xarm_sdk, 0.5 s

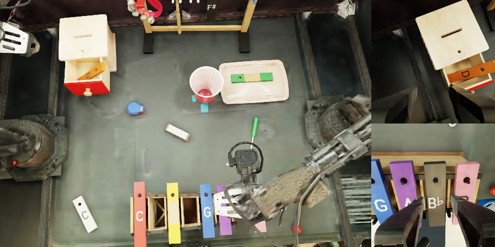R -207 -121 146, 0 0 -100, 0 -100 0, 39. L 216 390 236, 41 -15 -90, -34 -94 0, 42. Camera -201 6 854, 28 0 -96, -6 -100 -1
right.set_servo_cartesian([-207.3, -120.7, 145.7, 180.0, -0.1, 0.2])
right.set_gripper_position(549)
left.set_servo_cartesian([215.7, 390.2, 236.1, 179.8, -25.6, -19.7])
left.set_gripper_position(593)

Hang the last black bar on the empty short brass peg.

right.set_servo_cartesian([-208.3, -121.2, 134.3, 180.0, -0.1, 0.3])
right.set_gripper_position(533)
left.set_servo_cartesian([215.8, 390.3, 236.3, 179.8, -25.7, -19.7])
left.set_gripper_position(611)
